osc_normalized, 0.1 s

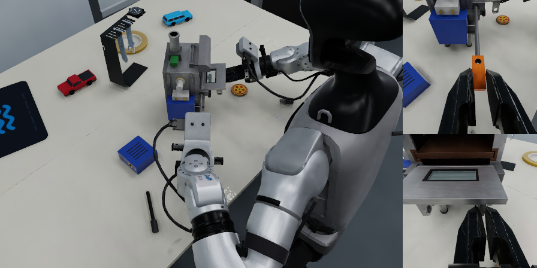R 322 -103 95, 73 58 -37, 62 -79 -1, 6. L 217 108 123, 55 -67 -50, -78 -63 0, 14. Camera -78 437 711, 40 -46 -79, -75 -66 0

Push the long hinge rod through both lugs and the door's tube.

[0.000, 0.000, 0.000, 0.001, 0.000, -0.004, 1.00, 0.000, 0.000, 0.000, 0.000, 0.000, 0.000, 1.00]
